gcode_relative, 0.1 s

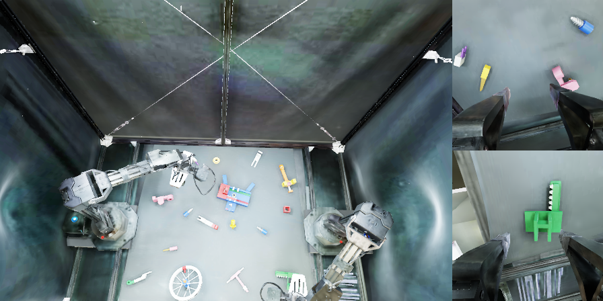R -240 -275 103, 17 5 -98, 98 -11 17, 55. L 194 170 152, 0 0 -100, -96 28 0, 47. Camera -202 5 1269, 43 -2 -90, 2 -100 3

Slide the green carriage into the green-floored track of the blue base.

T1 G91 G1 X2.1 Y-3.2 Z-3.8 A-0.8 B-1.1 C0.1 S56.1
T2 G91 G1 X0.0 Y0.0 Z0.0 A0.0 B0.0 C0.0 S47.7
